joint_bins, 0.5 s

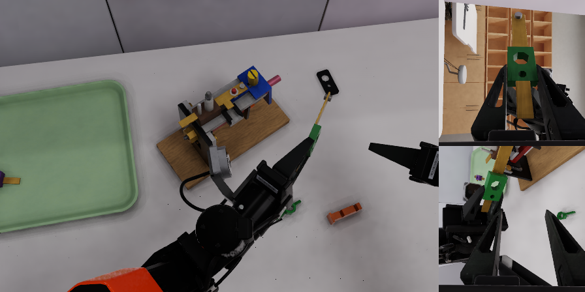R joints 5 78 -71 30 41 33, 281 -205 252, 57 67 -48, 10 -63 -77, 40. L joints -57 116 -60 -64 10 -94, 304 -112 234, 66 -74 10, 2 14 99, 26. Camera 71 47 912, 36 -5 -93, -14 -99 0

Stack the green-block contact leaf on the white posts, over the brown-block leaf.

127 104 174 67 111 87 112 157 116 116 167 76 191 0
